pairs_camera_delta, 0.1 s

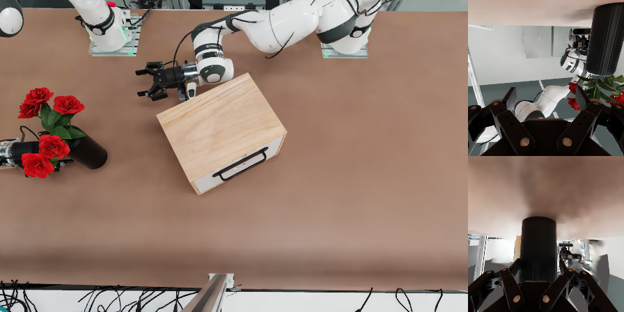R -572 -26 988, 95 -10 30, -20 -93 32, 89. L -356 -264 1014, -98 18 -6, 19 93 -32, 88. Camera 1022, -1 -33 -94

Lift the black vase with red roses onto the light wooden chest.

R: position x=+19 y=-12 z=+3 rotation rx=-0.4 ry=-1.0 rz=-2.0 | L: position x=-2 y=+1 z=+5 rotation rx=-0.2 ry=+0.4 rz=-0.3 grip=-1
